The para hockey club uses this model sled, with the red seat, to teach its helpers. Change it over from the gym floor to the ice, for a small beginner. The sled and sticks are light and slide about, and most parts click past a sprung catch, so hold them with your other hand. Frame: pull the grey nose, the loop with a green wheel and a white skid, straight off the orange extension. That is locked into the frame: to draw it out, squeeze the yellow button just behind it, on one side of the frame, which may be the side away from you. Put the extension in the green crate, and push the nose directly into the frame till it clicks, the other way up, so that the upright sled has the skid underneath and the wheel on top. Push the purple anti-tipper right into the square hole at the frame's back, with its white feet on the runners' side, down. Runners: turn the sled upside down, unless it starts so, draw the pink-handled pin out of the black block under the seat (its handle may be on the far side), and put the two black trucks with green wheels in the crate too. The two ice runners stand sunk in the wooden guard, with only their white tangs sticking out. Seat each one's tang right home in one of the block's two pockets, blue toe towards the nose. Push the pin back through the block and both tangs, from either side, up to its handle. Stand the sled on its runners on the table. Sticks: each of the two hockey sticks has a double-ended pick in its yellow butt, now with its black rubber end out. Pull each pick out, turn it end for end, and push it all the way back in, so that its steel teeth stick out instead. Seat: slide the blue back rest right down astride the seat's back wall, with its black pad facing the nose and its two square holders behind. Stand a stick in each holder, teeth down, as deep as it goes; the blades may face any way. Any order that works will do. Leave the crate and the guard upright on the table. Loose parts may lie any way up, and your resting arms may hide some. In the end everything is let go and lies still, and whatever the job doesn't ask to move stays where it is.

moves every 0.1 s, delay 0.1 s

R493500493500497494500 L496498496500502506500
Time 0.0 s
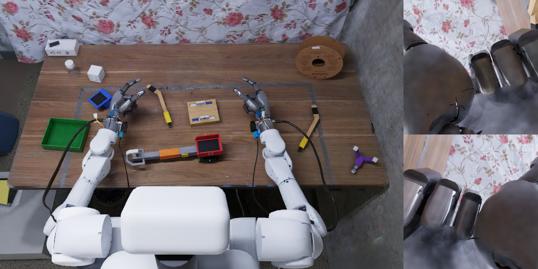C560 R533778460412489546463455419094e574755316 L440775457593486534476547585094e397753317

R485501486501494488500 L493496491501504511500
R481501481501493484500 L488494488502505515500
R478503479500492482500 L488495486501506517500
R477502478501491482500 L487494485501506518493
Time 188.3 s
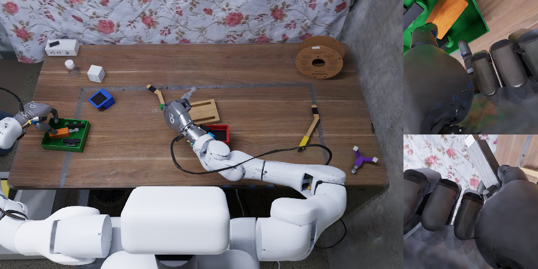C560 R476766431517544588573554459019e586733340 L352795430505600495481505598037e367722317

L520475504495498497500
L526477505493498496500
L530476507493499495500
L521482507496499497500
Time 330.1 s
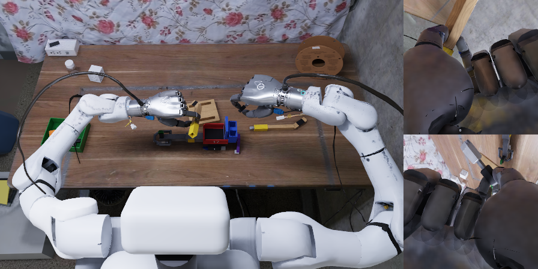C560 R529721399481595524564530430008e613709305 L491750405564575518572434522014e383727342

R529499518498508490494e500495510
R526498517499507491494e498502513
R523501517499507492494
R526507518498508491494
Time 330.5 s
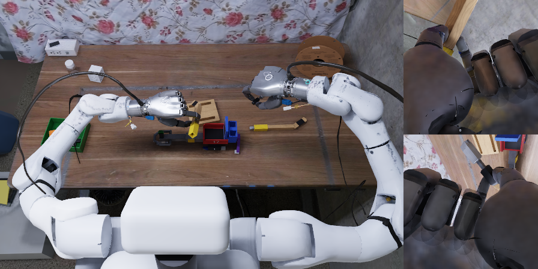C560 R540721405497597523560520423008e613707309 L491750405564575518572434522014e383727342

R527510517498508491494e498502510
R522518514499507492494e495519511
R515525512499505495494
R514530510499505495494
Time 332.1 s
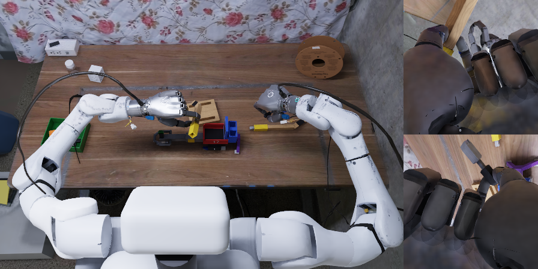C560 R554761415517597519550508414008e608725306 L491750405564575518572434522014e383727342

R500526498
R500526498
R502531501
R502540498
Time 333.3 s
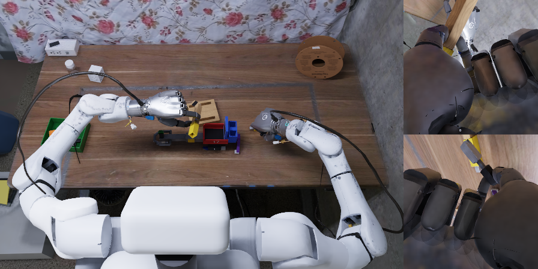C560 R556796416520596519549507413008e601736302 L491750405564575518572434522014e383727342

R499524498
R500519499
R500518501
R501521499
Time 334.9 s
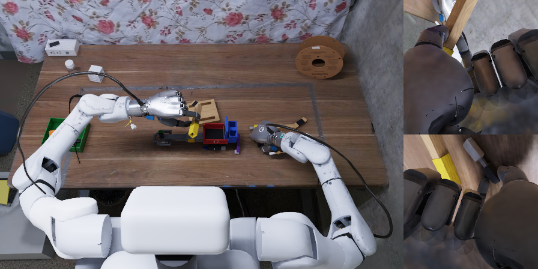C560 R556814416520596518549506413019e598741302 L491750405564575518572434522014e383727342

hold
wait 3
R501488499
R502475499
R508477504501500500520
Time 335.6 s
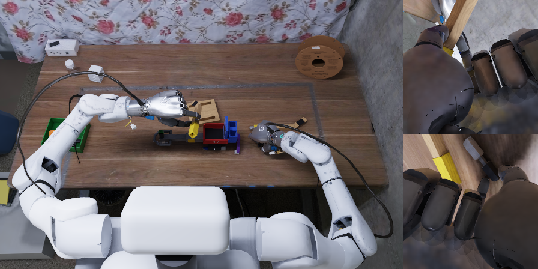C560 R556810415520597517548505413019e598740303 L491750405564575518572434522014e383727342

R512488507501500500520
R513496506500500500509
R509496506
R508497505500500499512
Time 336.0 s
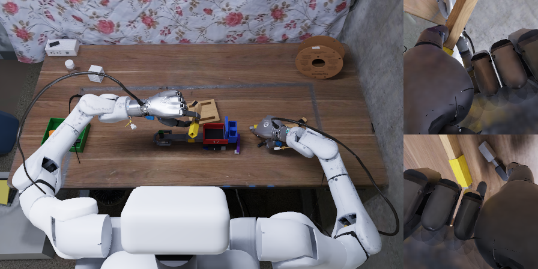C560 R560807417520596517548506413038e600738304 L491750405564575518572434522014e383727342

R507498504500500500512
R507499504500500500506
R507500503
R506500503
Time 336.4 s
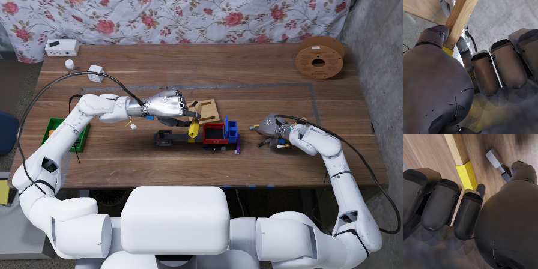C560 R563806419520596517548506413049e600737305 L491750405564575518572434522014e383727342

R505500503
R503500502
hold
hold
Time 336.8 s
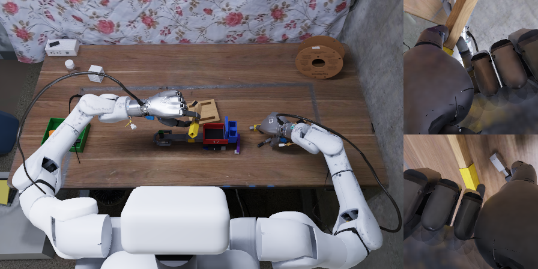C560 R564806420520596517548506413049e600737306 L491750405564575518572434522014e383727342

hold
R502506501500500500488
R504512502500500500488
R504515502500500500479
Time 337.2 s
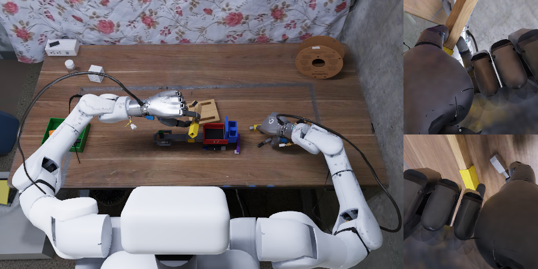C560 R565808420520596518548506413039e600737306 L491750405564575518572434522014e383727342

R503513502500500500485
R502510501
R501507501
R500506501
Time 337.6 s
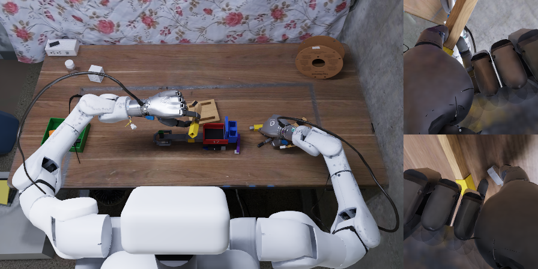C560 R567812421521596518548506413023e599737307 L491750405564575518572434522014e383727342

R500507501
R500507501
R499506501500500500477
R499507500500500500477
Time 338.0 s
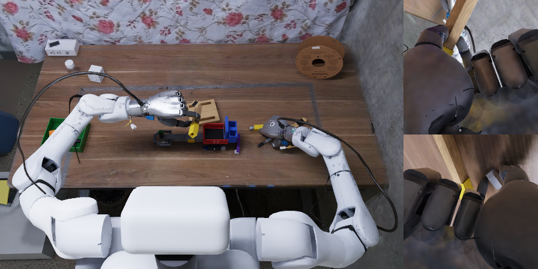C560 R567814422521596518548506413008e599738308 L491750405564575518572434522014e383727342

R499505499500500501495
R500505498499500500495
R500505498499500500495
R500504497
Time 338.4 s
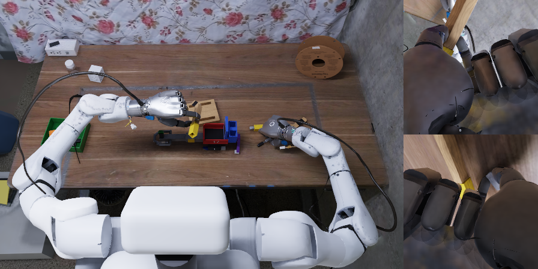C560 R567814422520596519548507413008e599738308 L491750405564575518572434522014e383727342

R500504497
R500505497
R500505497
R500504497
R500504497
R500505497
R498490498 L501501504495498501490
R497475499500499498495 L502502508490496502490
R497471502 L501503507492496502490
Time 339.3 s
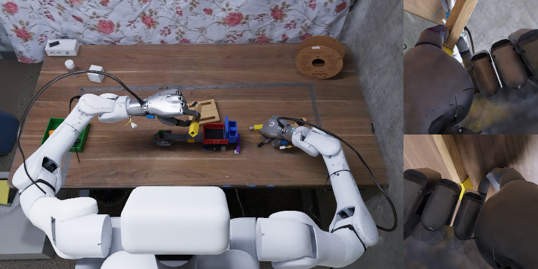C560 R566811421521596518549505413008e599737308 L491750407563577514572436529014e383727342

R492471508504498498495 L501504507492496501490
R486472509506496496495 L502503510490495501490
R482469512508495496495 L502505511489495502490
R483469514508496495495 L502504510489495502490
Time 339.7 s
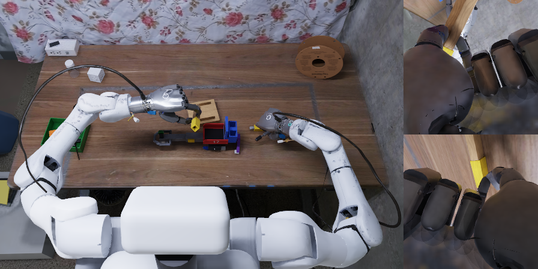C560 R561799425524594526553509416008e601736308 L492751410561579507570442542014e384726343

R482470515508496494495 L502504510490495502490
R479470515509495494495 L502504510490495502490
R484480510507496496495 L502503507493497501490
R484480510506496496495 L502504507493497502490
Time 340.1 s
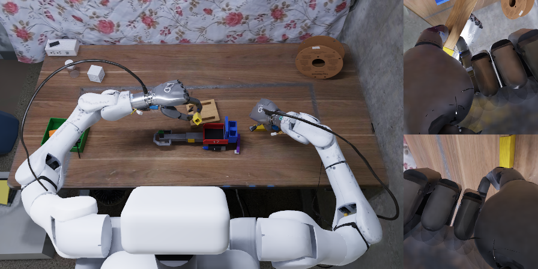C560 R555789430530588537559514421008e600735310 L492752414559581500568450554014e385726344

R481476513507495495495 L502503508490496502490
R477470515509494495495 L502503510490495502490
R484479510506496496495 L502503507493497501490
R484479510506496496495 L502503506493497501490
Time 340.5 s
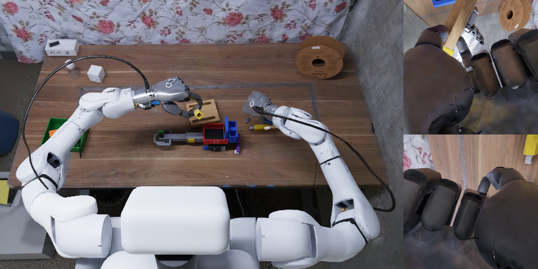C560 R548780434533582547565517426008e600735314 L493753417558581493566459563014e385725345

R481475513508495495495 L502503508491496501490
R476471514509494495495 L502504509490495502490
R483480509506496496495 L502503506493497501490
R484480509506496496495 L502502505493497501490
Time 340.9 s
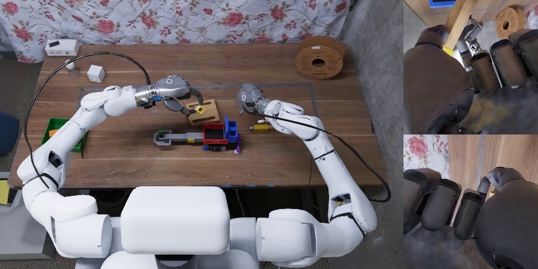C560 R541770439535574557571519432008e598734318 L493754420557581486562468571014e386725346

R481476512507495495495 L503502508490496501490
R477470514509495494495 L503503509490495502490
R483479510506496496495 L502502506493497502490
R482480509506496496495 L502501505493497501490
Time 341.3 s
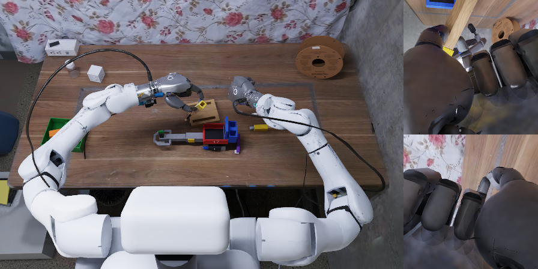C560 R535761444536565566576520438008e597733324 L494754423557580479558479579014e386725347

R481476512508495495495 L503501508491496501490
R477471513509494495495 L503503508490496502490
R484479510506496496495 L503501506493497501490
R483479510506496496495 L503501506493497501490
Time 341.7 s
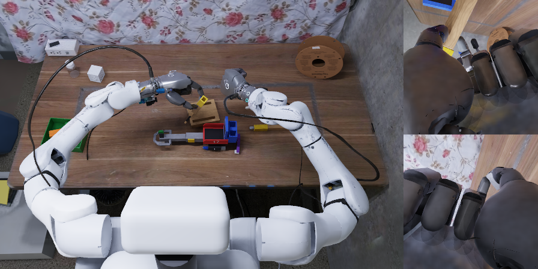C560 R528752449537556575581520445008e595732329 L494755427557578473554490584014e387724348

R480475512507495495495 L503501507491496501490
R477471513508494494495 L503502508490496501490
R483478509506496496495 L503501506493497501490
R483479509506496496495 L503501507493497501490
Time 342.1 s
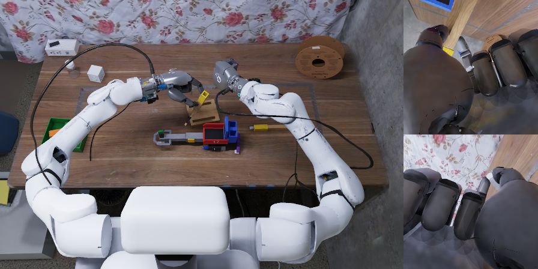C560 R522743453536546582586519452008e592730336 L495756430558575466549502587014e388724350

R480476512508495495495 L503501507490496501490
R477471514509494495495 L503502509489495502490
R484480509506496496495 L502501506493497501490
R482488505505496496495 L504500508491496501490
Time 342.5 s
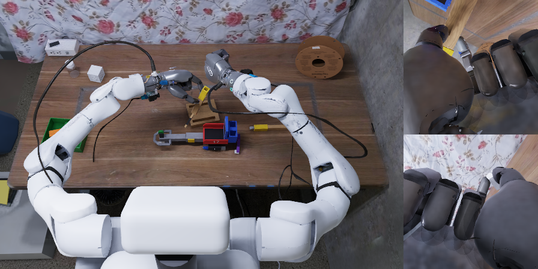C560 R515733458533534588590518459008e590728341 L496756433559571460544514589014e390723352

R478493503506495495495 L503503512486494502490
R482495501504496497495 L502502509490496501490
R491497500 L503501510490495501490
R497498500 L503502512486493502490
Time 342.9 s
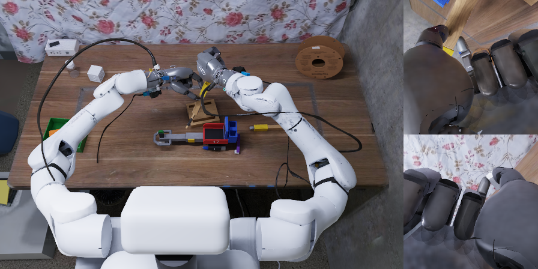C560 R509732459531528591592515464008e588727343 L496758437561564453536530588014e393722354

R498499500 L503501509490496502490
L503500508492497501490
L502501509491496501490
L502501508491496501490
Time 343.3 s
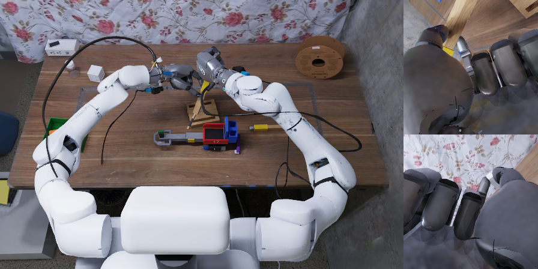C560 R509731459530528591592515464008e588727343 L497758441563558448530544585014e396721357

L502500507493497501490
L502501506493497501490
L502501507492496501490
L503501507492496501490
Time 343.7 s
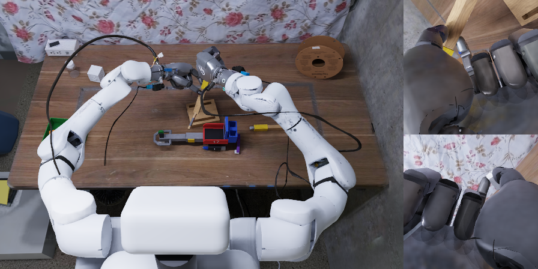C560 R509731459530528591592516464008e588727343 L497759444565553445525553581014e399719360

L502500504496498500490
hold
hold
hold
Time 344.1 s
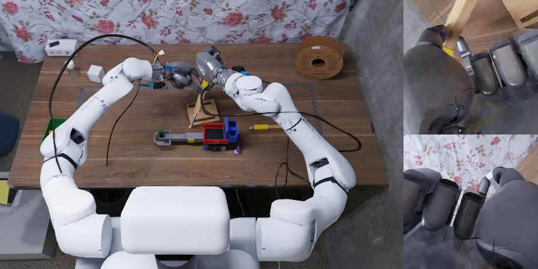C560 R509731459530528591592516465008e588727344 L498759445566551445523556580014e401719361

hold
R498501500500500499495
R496503500500500498495
R497505499
R499506498
R500506497
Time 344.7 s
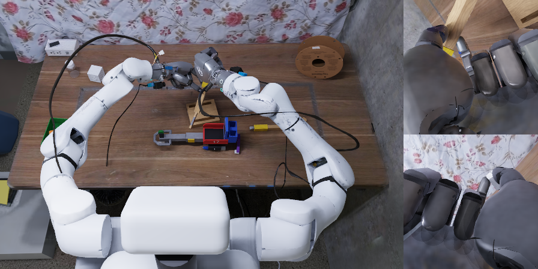C560 R507732458531527591592514465008e587727344 L498759445566551445523556580014e401719361

R499507496
R499507497
R499508497
R500505498
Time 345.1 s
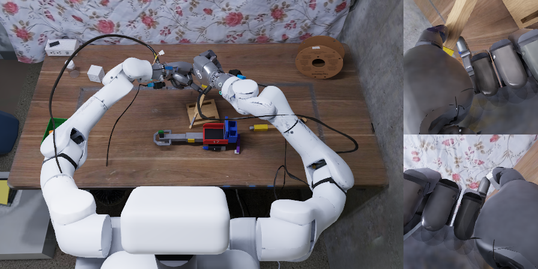C560 R506735457531527591592514465008e587728343 L498759445566551445523556579014e401719361

R501503498
hold
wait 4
R500503499
R499505498
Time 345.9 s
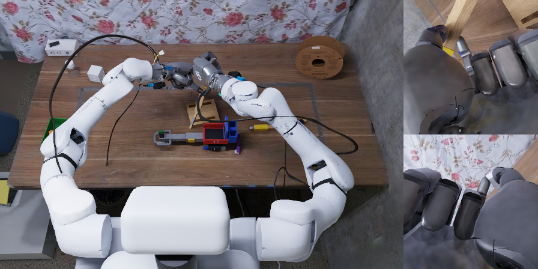C560 R506735457531527591592514465008e587729342 L498759445566551445523556579014e401719361

R499506497
R498508496
R498510495
R497511495
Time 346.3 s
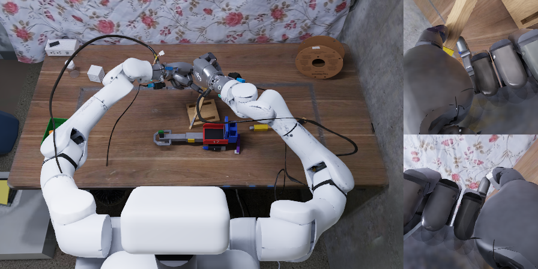C560 R506736456531527591592515464008e587730342 L498759445566551444523556579014e401719361

R497511495
R497510495
R498508496
R498509496499500499495
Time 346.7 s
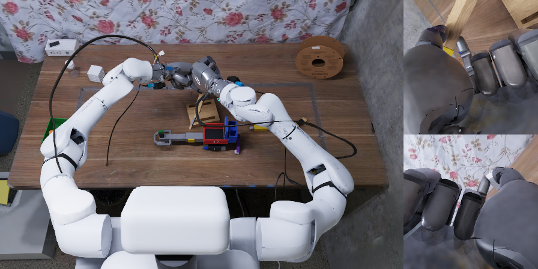C560 R505739455531527591592515464008e587731340 L498759445566551444523556579014e401719361

R498509496
R498509496
R497510495
R497511495
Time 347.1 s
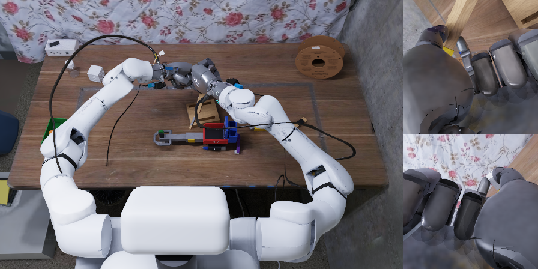C560 R505741454531527591592514464008e587732340 L498759445566551444524556579014e401719361

R498510496
R498508497
R499508497
R498508496
